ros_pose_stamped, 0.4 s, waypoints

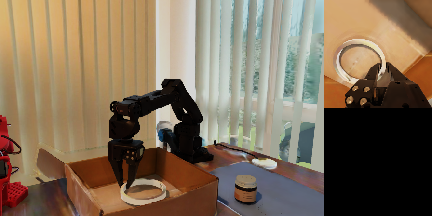R 106 -237 25, 0 -1 -100, -76 -65 0, 7. Camera 587 -427 265, -87 47 -16, 48 88 1
pose: {position: {x: 0.1057, y: -0.2374, z: 0.0248}, orientation: {x: 0.907, y: -0.420, z: 0.003, w: 0.004}}
gripper: {position: 0.0070}

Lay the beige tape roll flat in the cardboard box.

pose: {position: {x: 0.1040, y: -0.2382, z: 0.0200}, orientation: {x: 0.904, y: -0.428, z: 0.002, w: 0.003}}
gripper: {position: 0.0000}
